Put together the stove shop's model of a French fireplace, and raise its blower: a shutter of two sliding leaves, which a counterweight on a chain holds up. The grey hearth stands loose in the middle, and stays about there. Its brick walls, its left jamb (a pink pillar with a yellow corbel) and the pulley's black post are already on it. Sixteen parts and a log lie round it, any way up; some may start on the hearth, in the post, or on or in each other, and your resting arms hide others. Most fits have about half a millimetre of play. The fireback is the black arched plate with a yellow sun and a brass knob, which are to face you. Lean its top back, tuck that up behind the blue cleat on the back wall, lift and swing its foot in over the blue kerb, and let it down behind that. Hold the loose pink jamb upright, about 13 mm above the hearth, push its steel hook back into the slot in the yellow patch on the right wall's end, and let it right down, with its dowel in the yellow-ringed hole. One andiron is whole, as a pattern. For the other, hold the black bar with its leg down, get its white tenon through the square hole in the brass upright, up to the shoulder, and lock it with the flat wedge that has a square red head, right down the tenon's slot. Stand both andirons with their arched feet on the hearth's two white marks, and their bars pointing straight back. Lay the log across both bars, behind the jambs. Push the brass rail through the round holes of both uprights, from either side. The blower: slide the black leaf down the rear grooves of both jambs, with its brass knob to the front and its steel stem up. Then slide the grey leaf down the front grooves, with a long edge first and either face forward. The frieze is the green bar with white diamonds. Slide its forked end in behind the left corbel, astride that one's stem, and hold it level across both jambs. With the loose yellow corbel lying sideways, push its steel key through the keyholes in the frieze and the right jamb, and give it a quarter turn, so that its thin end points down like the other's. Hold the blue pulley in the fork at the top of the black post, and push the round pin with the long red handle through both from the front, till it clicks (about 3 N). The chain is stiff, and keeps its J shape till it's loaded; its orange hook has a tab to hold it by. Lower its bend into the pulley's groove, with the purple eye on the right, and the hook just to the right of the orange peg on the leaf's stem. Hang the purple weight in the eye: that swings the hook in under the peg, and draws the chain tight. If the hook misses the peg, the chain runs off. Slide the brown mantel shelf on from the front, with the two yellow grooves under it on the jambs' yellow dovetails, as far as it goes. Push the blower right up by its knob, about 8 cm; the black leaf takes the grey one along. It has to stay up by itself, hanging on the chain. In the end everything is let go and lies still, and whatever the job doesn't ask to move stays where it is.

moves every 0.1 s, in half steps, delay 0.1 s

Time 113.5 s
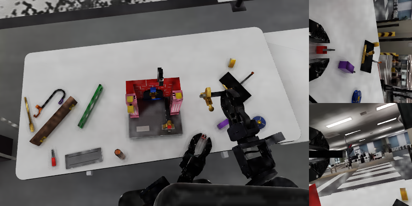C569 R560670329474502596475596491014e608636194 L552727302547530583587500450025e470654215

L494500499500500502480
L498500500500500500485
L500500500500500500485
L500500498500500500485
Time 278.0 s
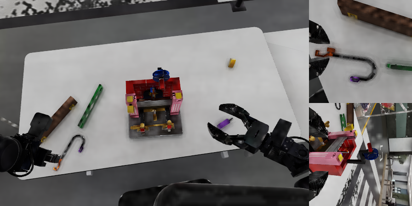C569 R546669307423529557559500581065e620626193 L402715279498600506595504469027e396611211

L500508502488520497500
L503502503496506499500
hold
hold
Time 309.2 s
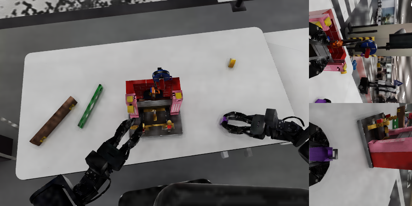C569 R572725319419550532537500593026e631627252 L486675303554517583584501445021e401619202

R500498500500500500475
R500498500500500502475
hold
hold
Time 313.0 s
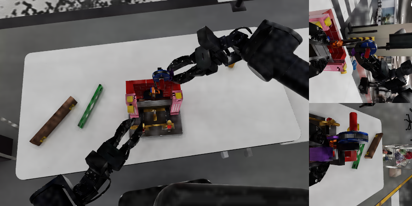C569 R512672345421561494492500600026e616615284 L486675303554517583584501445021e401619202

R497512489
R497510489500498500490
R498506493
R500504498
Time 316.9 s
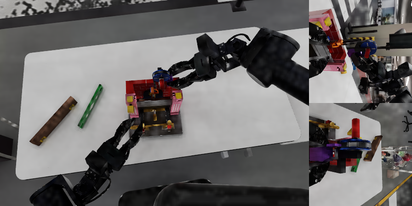C569 R511674341420559493491500600026e617617282 L486675303554517583584501445021e401619202

hold
R501500496
R501500494
R502500492
R502500492
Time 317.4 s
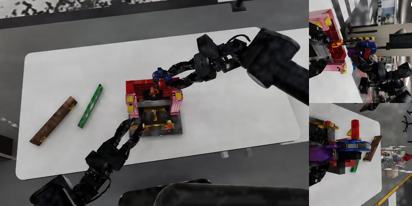C569 R511674340419559493491500600026e617617282 L486675303554517583584501445021e401619202

R502502492
R504502493
R504502493
R502502490
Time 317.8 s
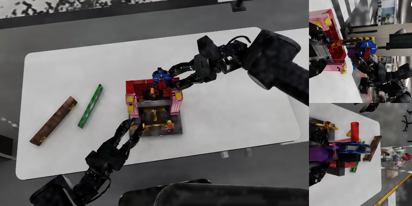C569 R511674340419559494492499600026e618617282 L486675303554517583584501445021e401619202

R500500500
R500500500500500500490
hold
hold
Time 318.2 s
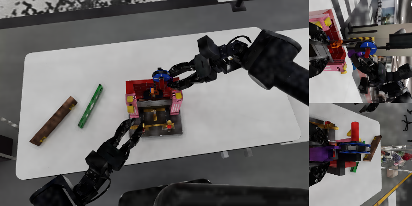C569 R511674340419559494492499600026e618617281 L486675303554517583584501445021e401619202

hold
hold
R501502504
R500504510498498500490
R499504512
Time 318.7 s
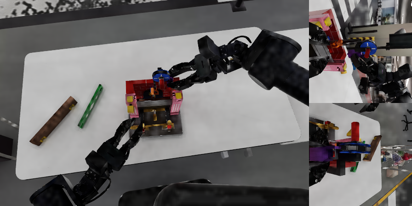C569 R511674340419559494492499600026e618617282 L486675303554517583584501445021e401619202

R498500508
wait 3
R500502498
R499504498
hold
hold
R501500496
R501500494
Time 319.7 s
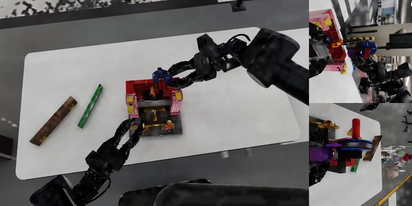C569 R511674341419559493491500600026e617617282 L486675303554517583584501445021e401619202

R502502492
R504502493
R504502493
R504502493
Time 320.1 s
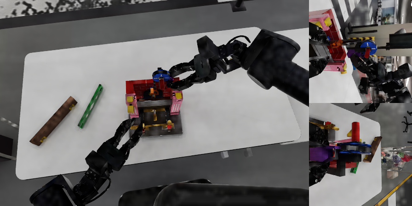C569 R511674340419559493491499600026e618617282 L486675303554517583584501445021e401619202

R502502490
R500500500
R500500500500500500490
hold
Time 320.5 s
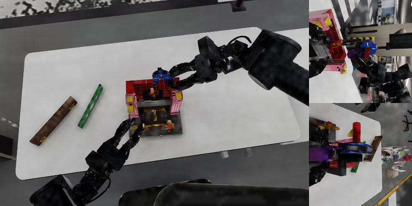C569 R511674340419559494492499600026e618617281 L486675303554517583584501445021e401619202

hold
hold
hold
R501502504
R500502510498500501490
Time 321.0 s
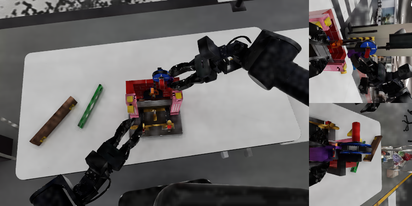C569 R511674340419559494492499600026e618617281 L486675303554517583584501445021e401619202

R497502512
R496498509
R497496503
hold
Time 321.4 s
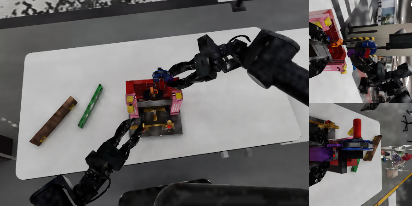C569 R511675341419558493492500600026e617617282 L486675303554517583584501445021e401619202

hold
hold
R498496501
R496496501501500504490
R496496499
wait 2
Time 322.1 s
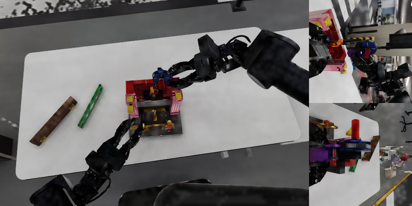C569 R511674341418557493491499600026e617618282 L486675303554517583584501445021e401619202

hold
R502500499
R501500496
R501500494
R502500492
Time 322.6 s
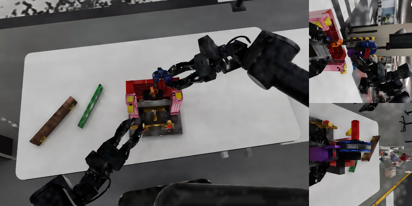C569 R511674340418557493491499600026e618618281 L486675303554517583584501445021e401619202

R504502493
R504502493
R502502492
R500500500
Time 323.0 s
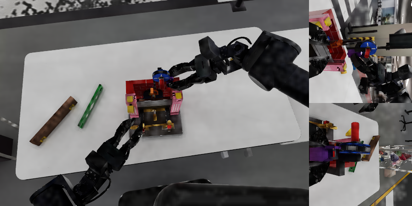C569 R511674340418557494492499600026e618618281 L486675303554517583584501445021e401619202

hold
hold
hold
hold
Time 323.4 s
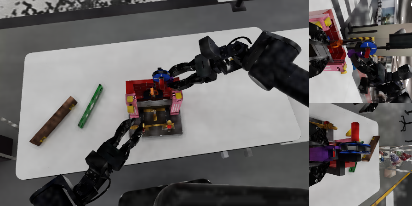C569 R511674340418557494492499600026e618618281 L486675303554517583584501445021e401619202

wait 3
R501502504
R500504510
R499502512
R499500506
hold
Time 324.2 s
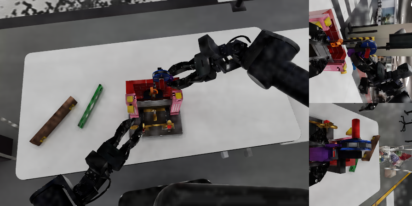C569 R511674341418557493492500600026e617618282 L486675303554517583584501445021e401619202

hold
hold
R498500500
R496502499501500502490
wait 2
R502500499
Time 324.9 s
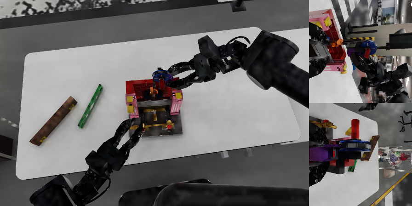C569 R510674341417556493491499600026e617618282 L486675303554517583584501445021e401619202

R503500497
R503500495
R503502495
R504500493
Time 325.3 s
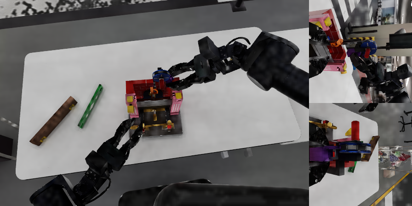C569 R510674340417556494491499600026e618618281 L486675303554517583584501445021e401619202

R504500493
R503500495
R501500494
R503500495
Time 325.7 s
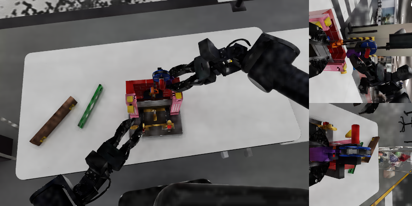C569 R510674338417556493491499600026e619618280 L486675303554517583584501445021e401619202

R504500493
R503500497
hold
hold
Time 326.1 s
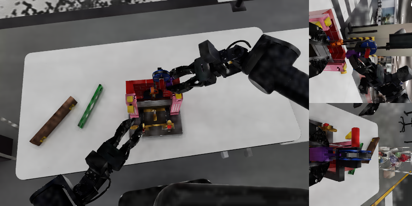C569 R510674337417556493491499600026e619618280 L486675303554517583584501445021e401619202

hold
R504502501
R506508501500502498490
R504510501
R502510500
R498510500499500506490
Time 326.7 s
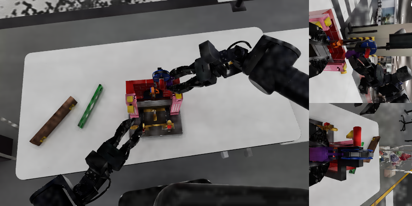C569 R511675337418556494492499600026e619618280 L486675303554517583584501445021e401619202

R494508499499498514490
R495510497497498512490
R498510501499500506490
R498508501
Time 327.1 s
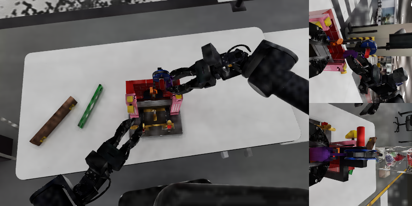C569 R510677337414551493492499600026e618620279 L486675303554517583584501445021e401619202

R498508500
R500510500
R499510498
R499508498
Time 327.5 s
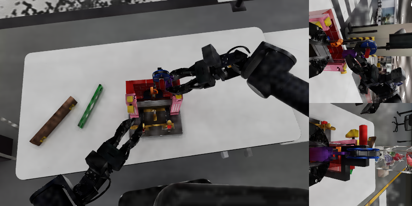C569 R510679338414550494492499600026e618621278 L486675303554517583584501445021e401619202

R499504498
hold
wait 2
R499502498500500498514
R500500498500500498513
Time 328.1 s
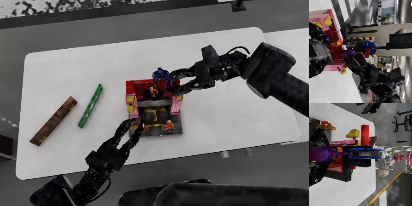C569 R510679338414550494492499600026e617622278 L486675303554517583584501445021e401619202

R500500500500500500511
R504504501
R502504500
hold
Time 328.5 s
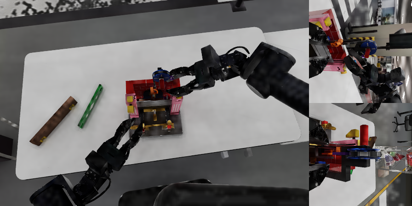C569 R510679338414550494492498600037e617622278 L486675303554517583584501445021e401619202

hold
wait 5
L478506480493504504500
L456510461487506509500
L447512454485506511500
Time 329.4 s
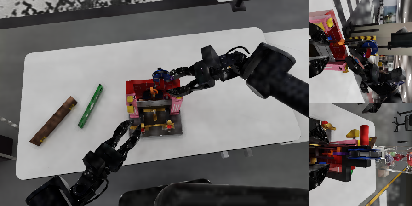C569 R510679338414550494492499600038e617622278 L483675300554521581583501444021e399615201

L454510452484508508500
L452510451485508511500
L455508456487506509500
L474506473490504506500
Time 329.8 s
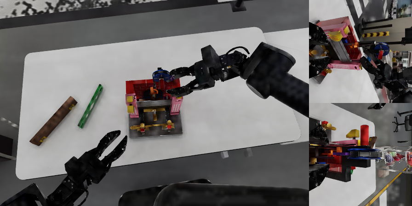C569 R510679338414550494492499600038e617622278 L472678291556533576580501440021e393601199

L479506476493502504500
L477504476492504506500
L477506476490504506500
L481504483493502504500
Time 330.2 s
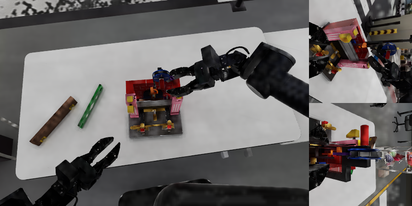C569 R510679338414550494492499600038e617622278 L467679286557540572579500438021e391594199

L485504484495502503500
L487504485495502503500
L489502487
L490502489497502503500
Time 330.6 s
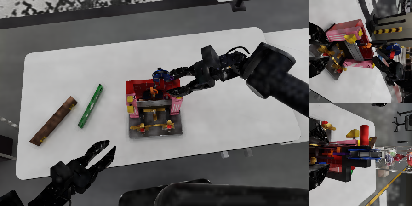C569 R510679338414550494492499600038e617622278 L464679283556544570578500437021e390589199

L489504487495502503500
L490502489
L495502495
hold
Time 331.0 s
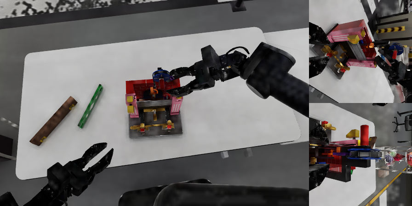C569 R510679338414550494492499600038e618621278 L463680282556546569577500437021e390587199

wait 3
R529484501
R555468503
R558464498516504500500
R539464483531506499500
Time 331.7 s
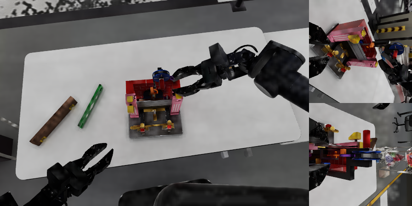C569 R517676338414551495493497600038e622618276 L462680281556546569577500437021e390587199

R523476464533504498507
R513482464535502498507
R506488466534504496508
R503494470534504494505
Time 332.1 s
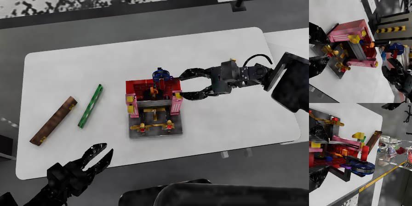C569 R521671333415552512497472596043e633612268 L462680281556546569577500437021e390587199

R497500470534504494506
R495506470532506493500
R491510471531506491506
R488512472531506489500
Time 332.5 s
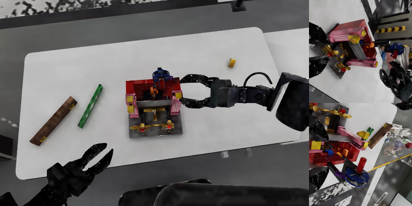C569 R521672329419550530499448586050e638609263 L462680281556546569577500437021e390587199

R482514473533506491508
R478518470531506491506
R473522467529508491507
R471522466531508493505
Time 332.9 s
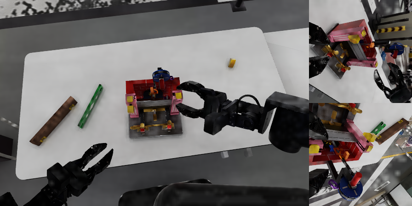C569 R518675326425547547499428570057e637613261 L462680281556546569577500437021e390587199

R468526463531510493506e469564474
R468530463529512492500e459572472
R464530462526514494505
R465532467527514492500
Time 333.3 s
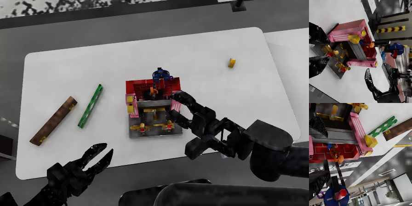C569 R512679321433537564500414550064e630625256 L462680281556546569577500437021e390587199

R463534473527516492500
R465534475527518492500
R467534482525522492500
R468534486523522491500
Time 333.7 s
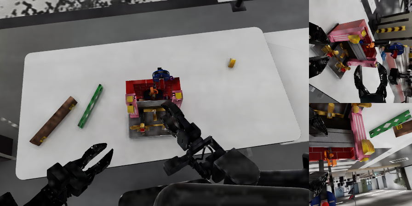C569 R505684317444525579500405531066e615640251 L462680281556546569577500437021e390587199

R467532492523524491500
R470532497523524491500
R471536508518520492500
R481538518512514493500
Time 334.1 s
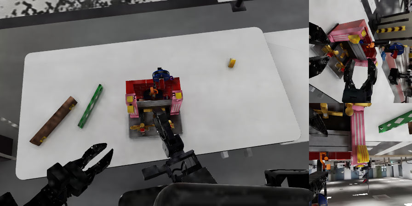C569 R498689316460513591499401514066e595650244 L462680281556546569577500437021e390587199

R489532522510512494500
R494520515505508497500
R495518511
R498514516
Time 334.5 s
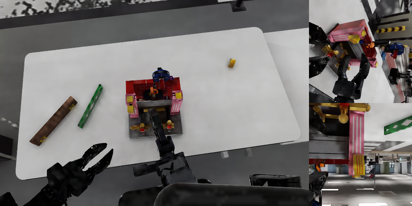C569 R496695319466509594497400509066e584653241 L462680281556546569577500437021e390587199

R498512516
R496508516
R497508514
R497508514
